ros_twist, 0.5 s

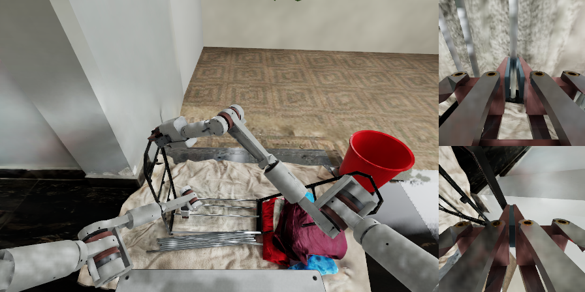R 635 232 560, 45 72 -54, 29 45 84, 0. L 622 175 38, 19 12 -97, -98 3 -18, 8. Base. Camera 113 1 1045, 71 0 -71, 0 -100 0

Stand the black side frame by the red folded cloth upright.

right_twist: {linear: {x: 0.002, y: 0.003, z: 0.010}, angular: {x: 0.03, y: -0.01, z: 0.00}}
right_gripper: {position: 0.000}
left_twist: {linear: {x: 0.000, y: 0.004, z: 0.000}, angular: {x: 0.00, y: 0.00, z: 0.00}}
left_gripper: {position: 0.000}
cmd_vel: {linear: {x: 0.000, y: 0.000}, angular: {z: 0.000}}
